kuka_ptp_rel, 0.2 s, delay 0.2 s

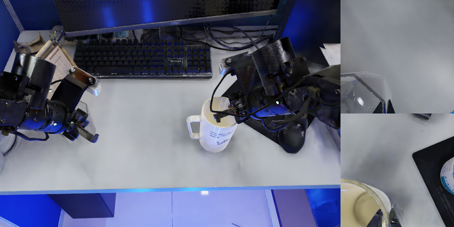R joints 24 74 54 -34 -1 4, 311 -168 144, 51 25 -82, 36 -93 -7, 8. L joints -22 74 53 -35 5 14, 300 163 131, 44 -30 -85, -60 -80 -4, 4. Camera -41 -6 627, 58 -3 -81, -6 -100 0

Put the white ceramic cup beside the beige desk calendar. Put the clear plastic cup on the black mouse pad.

R: PTP_REL {A1 3.44, A2 4.35, A3 3.68, A4 0.63, A5 0.58, A6 0.68}
R: GRIP(0.0)
L: PTP_REL {A1 1.06, A2 -2.18, A3 -1.39, A4 -0.90, A5 0.57, A6 0.90}
L: GRIP(0.0)
